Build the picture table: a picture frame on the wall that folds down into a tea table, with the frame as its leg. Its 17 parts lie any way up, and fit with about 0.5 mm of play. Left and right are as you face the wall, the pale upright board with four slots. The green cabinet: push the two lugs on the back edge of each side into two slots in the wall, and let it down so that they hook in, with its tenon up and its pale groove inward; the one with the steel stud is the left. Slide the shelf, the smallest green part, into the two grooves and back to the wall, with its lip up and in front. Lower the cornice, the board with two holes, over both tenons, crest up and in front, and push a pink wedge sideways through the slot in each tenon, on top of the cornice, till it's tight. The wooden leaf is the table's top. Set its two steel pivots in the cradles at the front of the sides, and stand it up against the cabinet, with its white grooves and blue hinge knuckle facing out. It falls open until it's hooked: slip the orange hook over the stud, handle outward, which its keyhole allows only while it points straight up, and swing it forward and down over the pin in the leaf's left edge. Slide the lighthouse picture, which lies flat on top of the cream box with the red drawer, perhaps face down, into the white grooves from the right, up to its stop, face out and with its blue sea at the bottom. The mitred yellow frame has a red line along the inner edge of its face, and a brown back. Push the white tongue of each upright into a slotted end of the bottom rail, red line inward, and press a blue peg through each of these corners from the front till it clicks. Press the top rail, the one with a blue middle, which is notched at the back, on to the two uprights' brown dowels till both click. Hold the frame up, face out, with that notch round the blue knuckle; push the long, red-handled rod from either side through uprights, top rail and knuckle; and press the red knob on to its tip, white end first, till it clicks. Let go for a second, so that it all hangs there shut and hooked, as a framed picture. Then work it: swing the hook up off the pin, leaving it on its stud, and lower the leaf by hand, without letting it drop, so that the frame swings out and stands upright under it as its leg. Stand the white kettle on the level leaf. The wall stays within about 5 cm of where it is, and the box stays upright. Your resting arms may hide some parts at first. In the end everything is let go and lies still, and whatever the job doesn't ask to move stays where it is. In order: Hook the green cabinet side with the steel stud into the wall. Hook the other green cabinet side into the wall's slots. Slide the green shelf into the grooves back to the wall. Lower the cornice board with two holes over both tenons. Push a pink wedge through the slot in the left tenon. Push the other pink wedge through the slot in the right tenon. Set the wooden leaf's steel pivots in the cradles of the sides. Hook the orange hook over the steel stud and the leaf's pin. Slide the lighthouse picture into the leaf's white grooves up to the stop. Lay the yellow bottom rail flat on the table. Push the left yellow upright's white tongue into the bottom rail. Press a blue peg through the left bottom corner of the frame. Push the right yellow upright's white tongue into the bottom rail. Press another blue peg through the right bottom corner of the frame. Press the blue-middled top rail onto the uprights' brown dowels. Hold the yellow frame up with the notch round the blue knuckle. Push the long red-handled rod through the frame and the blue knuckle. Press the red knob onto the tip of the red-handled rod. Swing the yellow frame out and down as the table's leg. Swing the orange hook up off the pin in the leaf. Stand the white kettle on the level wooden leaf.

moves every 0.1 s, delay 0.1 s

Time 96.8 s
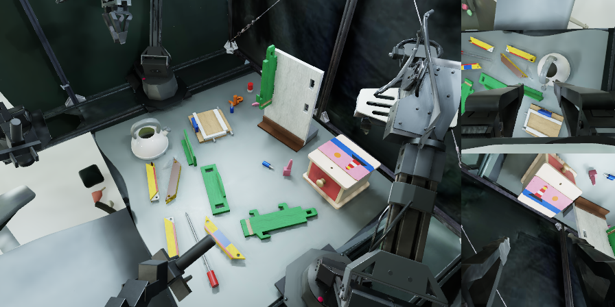C549 R575607358518587545405504531061 L421607446492587452558465427034

R500509510497499503500 L494502492500504499500
R500508509497499502500 L493502492500504499500
R500508510497499502500 L493502492500504499500
R496518516495491501500 L494503492500504499500
R492527522493483500500 L493503492500504499500
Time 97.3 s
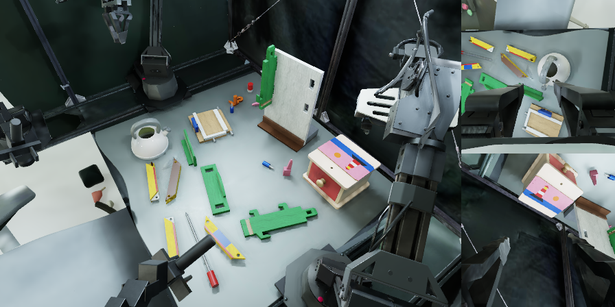C549 R575608358518587545405505529061 L421607446492587452558465427034

R488534526491478500500 L493503492500504499500
R486537525490477500500 L493502492500504499500
R485537524491476500500 L493502492500504499500
R484538522491477500500 L493502492500504499500
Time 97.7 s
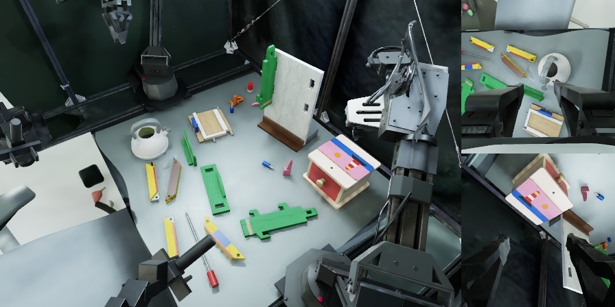C549 R571616363510590542401510502061 L421607446493587452558464427034

R483538521492477501500 L493502492501504499500
R482538520492477501500 L493503492501504499500
R481538518492477501500 L493502492500504499500
R480539516492477500500 L493502492500504500500
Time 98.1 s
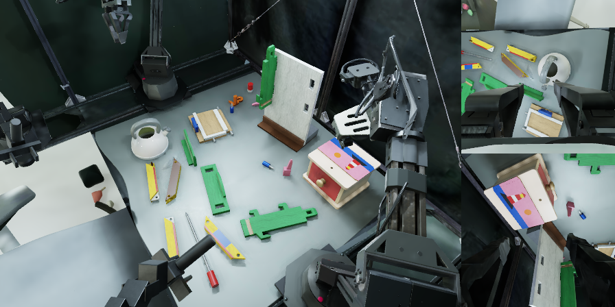C549 R567626368502593537404512474061 L421607446493587452558464427034

R479539514493477501500 L493502492500504500500
R478539512493476501500 L494502492500504499500
R478539509493477501500 L494502492500504499500
R477540508493477501500 L495502492500504499500
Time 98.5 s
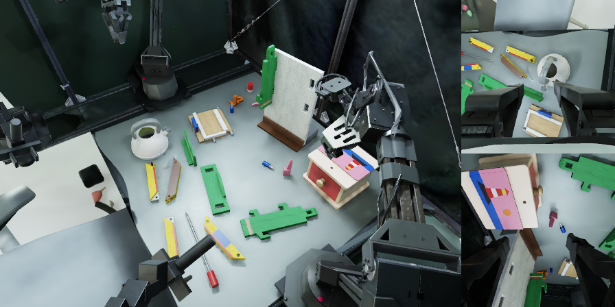C549 R561637371494595532416512448061 L421607446492587452558465427034

R477540506493477502500 L494502492500504499500
R477540505493477502500 L495502492500504499500
R477540502494477502500 L495503492501504499500
R476539501494477502500 L495502492500504499500
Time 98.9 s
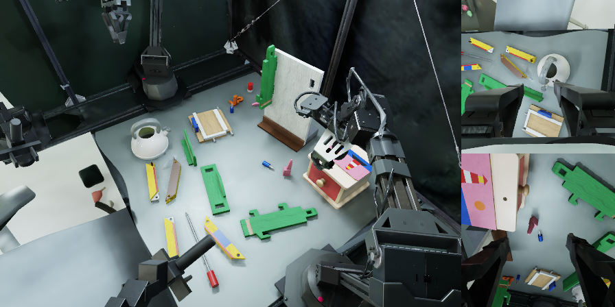C549 R555647371487596524434510425061 L420607446492587452558465426034

R475539498494477502500 L495502492500504499500
R476540496494477502500 L495502492500504499500
R476539493494477502500 L495502492500504499500
R477539492494477502500 L495503492501504499500
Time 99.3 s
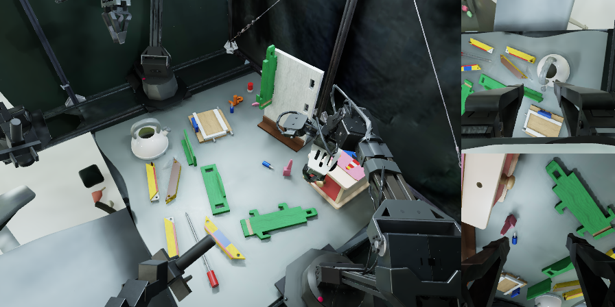C549 R549658370482597517459508409061 L420607446492587452558465426034

R476539489494478503500 L495503492501504498500
R477539487494478503500 L495502492500504498500
R477538485494478503500 L495502492500504499500
R479538483495478502500 L494502492500504499500
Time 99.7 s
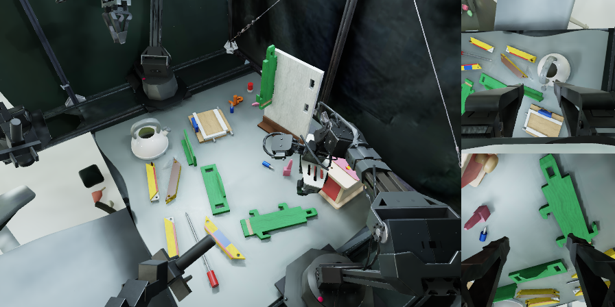C549 R542668367478597508486505401061 L421607446492587452558465427034

R480536482495479502500 L494502492500504499500
R483531483495482502500 L494502492500504499500
R485527484495486503500 L494502492500504499500
R490520488495492502500 L495502492500504499500
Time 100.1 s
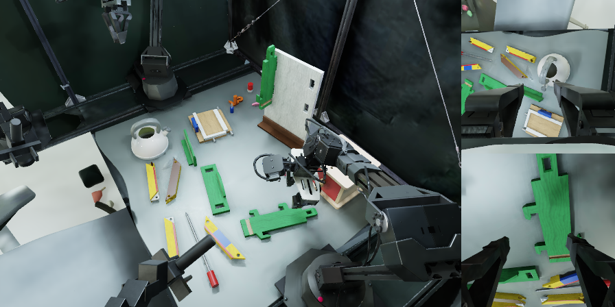C549 R538677362476597502510504401061 L421607446492587452558465427034

R492517489495493502500 L494502492500504499500
R492517488495493502500 L495503491501504499500
R491517488495493502500 L494502491500504499500
R492516489495494501500 L494502492500504499500
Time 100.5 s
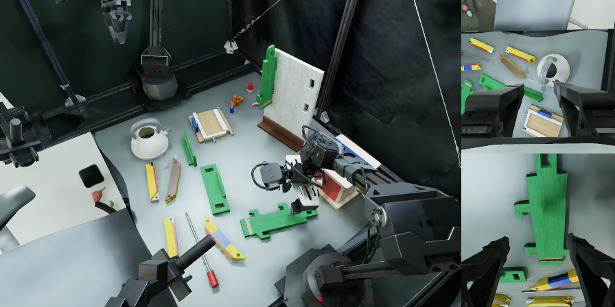C549 R536680360475597499518503402061 L420607446492587452558465426034

R492515489496495501500 L495502492500504499500
R492515489496495501500 L495502492500504499500
R493515489495494501500 L495502492500503499500
R494514490495495501500 L495503492501503499500
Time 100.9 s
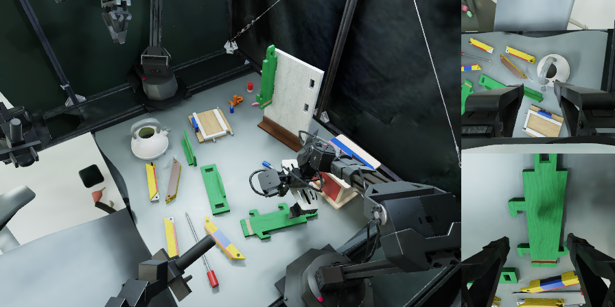C549 R535682359475597497525503403061 L420607446492587452558465426034

R495512491495498501500 L495502491500504499500
R495510492496499501500 L495502492500504499500
R496509493496500501500 L495503492501504499500
R496508493496500501500 L495503491501503499500
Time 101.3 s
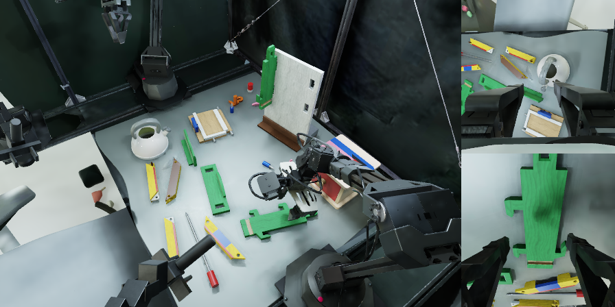C549 R535683358475597496526503404061 L420607446491587452558465426034

R496508494496500501500 L495502492500504499500
R497508493496500501500 L495502492500504498500
R497508494496500501500 L495502492500503498500
R497508494496500501500 L495502491500503499500
R496508493496500501500 L494502492500504499500
R497508493496500501500 L494502492500504499500
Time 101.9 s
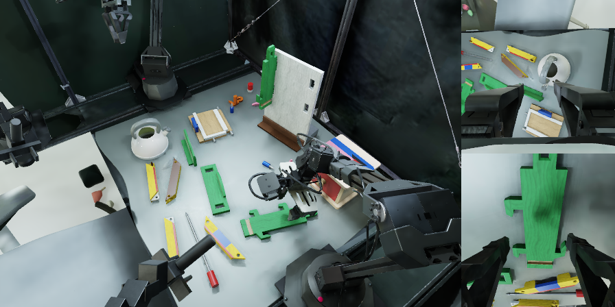C549 R535683358475597496527503404061 L421607446492587452558465427034

R497507494496500501500 L494502491500504499500
R497507494496500501500 L494502492500504499500
R496507495496500501500 L494503492501504499500
R497507495496500501500 L494502492500504499500
R497508495496500501500 L494503492501504499500
R497507495496500501500 L494502492500504499500
R497508495496500501500 L494502492500504499500
R494515492495500501500 L494502492500504499500
R492520491494500501500 L494502492500504499500
R492523490493500501500 L494502492500504499500
R492521490494500502500 L494502491500504499500
R494516491494500501500 L494502492501504499500
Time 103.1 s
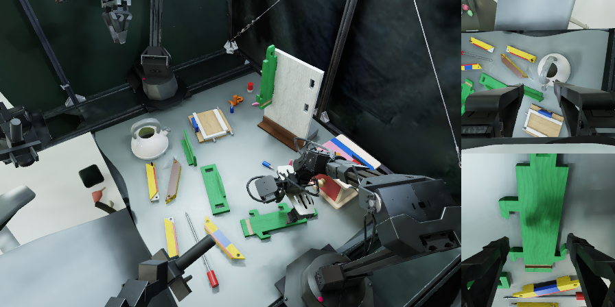C549 R533687357474596493527501404061 L421607446492587452558465427034

R495512491495500501500 L494503492501504499500
R496509492495500501500 L494503492501504499500
R497508493496500501500 L494502492500504499500
R498508493496500500500 L494501492500504499500
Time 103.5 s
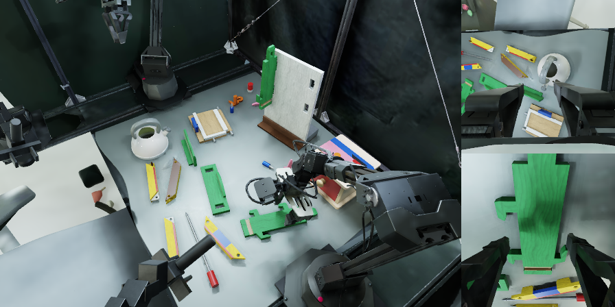C549 R533688357474596493527500404061 L421607446492587452558465427034

R500501495498501500500 L494502492500504499500
R502494498500500500500 L494502492500504499500
R502496498 L494502492500504499500
R501501498 L494502491500504499500
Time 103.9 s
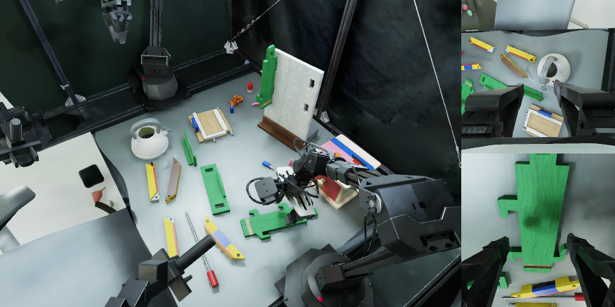C549 R533686357474597495529502404061 L421607446492587452558465427034

R499503498497501501500 L494502492500504499500
R498504498497501501500 L494502492500504499500
R498505498497501500500 L494502492500504499500
R498505499497501500500 L494502491500504499500
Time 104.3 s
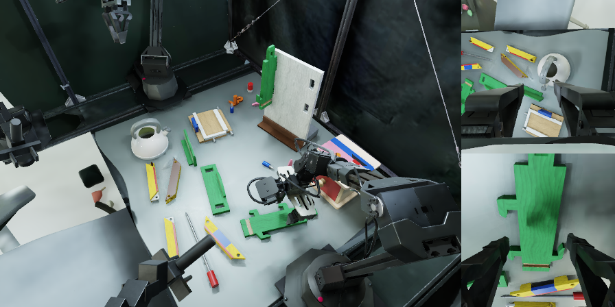C549 R534686356475597494528502404061 L421607446492587452558465427034

R498505499497502501500 L494502491500504499500
R498504499 L494502492500504499500
R497504500 L495503491501504499500
R498505499 L494502492500504499500
R498505499 L494502492500504499500
R498504499 L494502492500504499500
R497504499 L495502492500504499500
R496507499496501501500 L495502492500504499500
R495510498495502502500 L495502492500504499500
R495510498494502502500 L495503492501504499500
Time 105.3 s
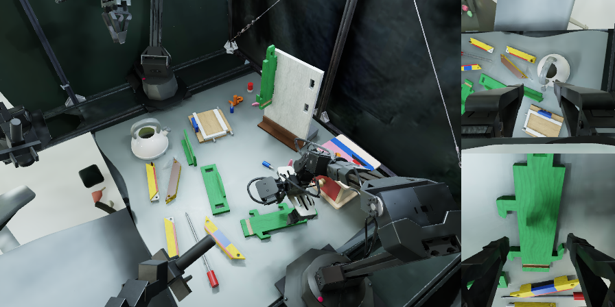C549 R534686356474596493528500404061 L420607446492587452558465427034

R496508499496502501500 L495502492501504499500
R497506499497501501500 L495502492500504499500
R497505500497501501500 L495501492500504499500
R497505500497501501500 L495502492500504498500
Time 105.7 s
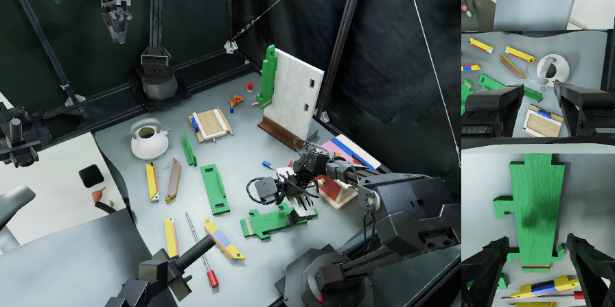C549 R533687356474596492527499404061 L420607446492587452558465426034

R498502500499500500500 L495501492500504499500
R500499501501500500500 L495502492500504499500
L495502492500504499500
R499502499 L495502492500504499500
R498504497497501501500 L495502492500504499500
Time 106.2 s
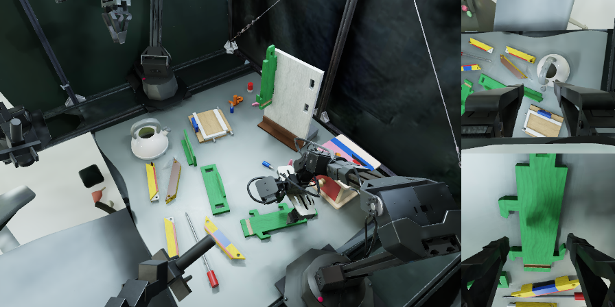C549 R534686357475597495528502404061 L420607446492587452558465426034

R498505498497501501500 L495502492500504499500
R498505498497501501500 L495502492500504499500
R497505498497501501500 L495502491500503498500
R497505498497501501500 L495503491501503498500
R497505497497501501500 L495502494500503499500
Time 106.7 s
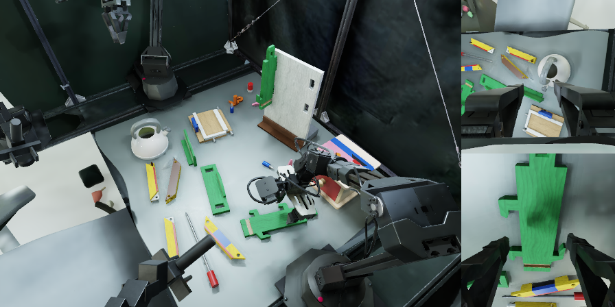C549 R534686357475597495528502404061 L420607445492587452557464426034

R498505498497501501500 L496501494
R498505498497501501500 L495501494
R498505498497501501500 L495502495501503500500
R497505498497501501500 L496502495
R498505498497501501500 L497502495
